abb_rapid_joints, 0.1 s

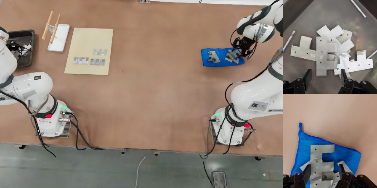R joints -7 20 -9 -134 12 150 33, 475 -662 29, -6 6 -100, -86 -51 2, 62. L joints 19 21 20 -137 -46 162 28, 378 879 35, 19 2 -98, 80 -59 14, 63. Camera -285 1 1067, 37 0 -93, 4 -100 2
T_ROB_R: MoveAbsJ [-6.7,20.5,-9.1,-133.7,12.2,150.4,33.1], vmax, fine, tool0;
T_ROB_R: g_MoveTo 62.3;
T_ROB_L: MoveAbsJ [19.1,20.6,20.2,-137.5,-46.3,162.1,28.0], vmax, fine, tool0;
T_ROB_L: g_MoveTo 63.4;

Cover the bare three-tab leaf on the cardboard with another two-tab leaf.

T_ROB_R: MoveAbsJ [-7.7,22.0,-8.0,-132.5,14.3,150.7,32.1], vmax, fine, tool0;
T_ROB_R: g_MoveTo 62.7;
T_ROB_L: MoveAbsJ [21.0,22.1,17.7,-136.7,-50.8,163.6,30.3], vmax, fine, tool0;
T_ROB_L: g_MoveTo 62.7;
